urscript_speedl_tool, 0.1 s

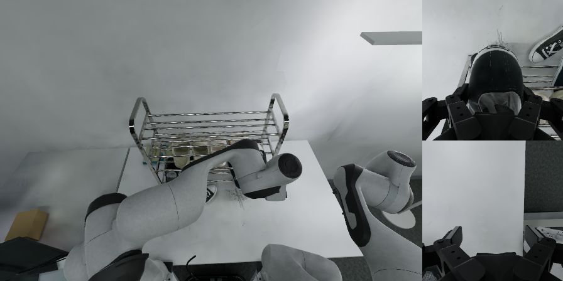R 534 778 309, -3 100 0, -1 0 -100, 85. L 202 727 389, -1 93 36, -100 0 -1, 65. Camera 1135, -1 76 65, 100 2 0

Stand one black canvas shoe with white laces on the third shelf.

speedl(in_tool([0.000, 0.000, 0.000, 0.00, 0.00, 0.00]), a=5) # right
rq_move(0) # right
speedl(in_tool([-0.143, -0.055, 0.040, -0.01, 0.13, -0.09]), a=5) # left
rq_move(177) # left
